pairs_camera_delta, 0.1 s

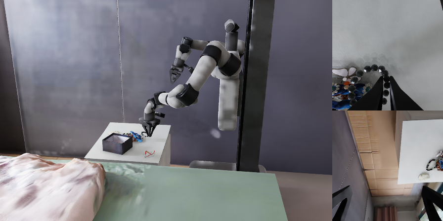R 42 -178 2129, -31 89 34, -15 31 -94, 90. L -90 131 1975, -2 94 35, 79 23 -57, 8. Camera 833, 0 -94 -34

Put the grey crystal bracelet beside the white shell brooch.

R: grip=-1 | L: position x=+10 y=+0 z=-1 rotation rx=+0.1 ry=+1.0 rz=-2.2 grip=-4
